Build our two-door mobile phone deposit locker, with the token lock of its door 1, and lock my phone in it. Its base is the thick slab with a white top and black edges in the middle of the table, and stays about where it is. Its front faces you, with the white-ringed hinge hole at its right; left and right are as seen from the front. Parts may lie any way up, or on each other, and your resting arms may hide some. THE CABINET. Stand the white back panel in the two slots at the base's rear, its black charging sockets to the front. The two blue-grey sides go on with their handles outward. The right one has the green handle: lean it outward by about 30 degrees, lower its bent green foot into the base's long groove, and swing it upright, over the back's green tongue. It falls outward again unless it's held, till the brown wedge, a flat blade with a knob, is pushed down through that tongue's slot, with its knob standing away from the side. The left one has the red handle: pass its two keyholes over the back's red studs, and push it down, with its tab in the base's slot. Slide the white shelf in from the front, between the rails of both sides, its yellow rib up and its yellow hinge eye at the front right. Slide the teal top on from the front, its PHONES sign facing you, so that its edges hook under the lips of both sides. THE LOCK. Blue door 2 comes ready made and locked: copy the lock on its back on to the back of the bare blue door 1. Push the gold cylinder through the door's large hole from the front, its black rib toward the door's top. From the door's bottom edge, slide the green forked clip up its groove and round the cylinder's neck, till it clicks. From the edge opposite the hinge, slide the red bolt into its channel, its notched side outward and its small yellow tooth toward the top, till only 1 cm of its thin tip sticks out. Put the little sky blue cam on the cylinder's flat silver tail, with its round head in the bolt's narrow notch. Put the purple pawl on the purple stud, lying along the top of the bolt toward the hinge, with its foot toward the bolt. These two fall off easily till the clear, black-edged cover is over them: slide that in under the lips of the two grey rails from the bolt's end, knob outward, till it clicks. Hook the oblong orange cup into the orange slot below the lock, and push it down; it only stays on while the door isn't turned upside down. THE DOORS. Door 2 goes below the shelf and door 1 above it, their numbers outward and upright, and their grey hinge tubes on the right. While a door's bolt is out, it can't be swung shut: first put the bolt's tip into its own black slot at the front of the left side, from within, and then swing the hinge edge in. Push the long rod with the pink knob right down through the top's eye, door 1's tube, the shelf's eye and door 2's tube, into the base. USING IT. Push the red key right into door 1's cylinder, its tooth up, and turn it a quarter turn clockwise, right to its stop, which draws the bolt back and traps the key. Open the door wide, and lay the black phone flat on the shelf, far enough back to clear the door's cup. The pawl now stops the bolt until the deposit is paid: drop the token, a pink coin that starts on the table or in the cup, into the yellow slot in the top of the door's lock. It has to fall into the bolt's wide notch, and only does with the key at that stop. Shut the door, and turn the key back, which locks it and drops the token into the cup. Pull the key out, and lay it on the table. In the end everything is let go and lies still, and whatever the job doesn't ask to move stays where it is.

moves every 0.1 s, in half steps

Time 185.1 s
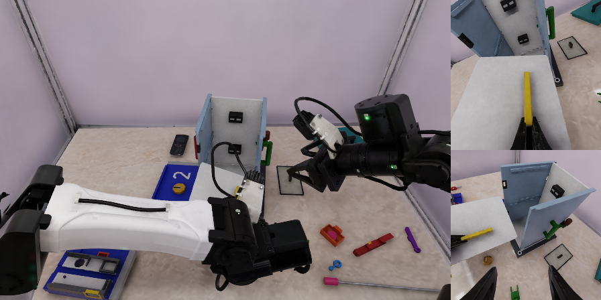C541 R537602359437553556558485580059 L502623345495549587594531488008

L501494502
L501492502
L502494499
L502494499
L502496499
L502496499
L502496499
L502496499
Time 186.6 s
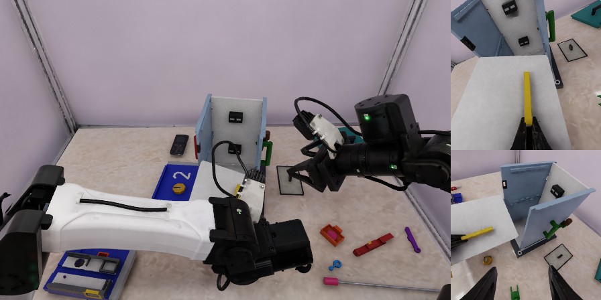C541 R537602359437553556558485580059 L503622345495548588594531489008

L501500522
L504500527
L506500526
L509500524
L510500522
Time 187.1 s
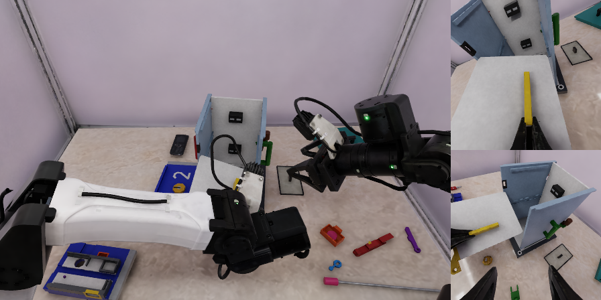C541 R537602359437553556558485580059 L502621350493547588594532490008

L510502522
L509504524498502496493
L507504525
L507510519496502486493
L506514513494502478493
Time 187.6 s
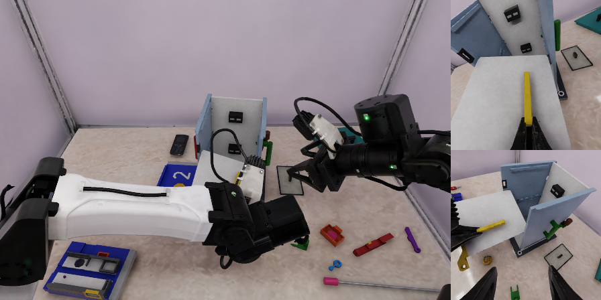C541 R537602359437553556558485580059 L503621354494546589595529491008

L503520505492504473493
L500518500491504467493
L500506500492504460493
L501498502492502455493
L501500502493502457493
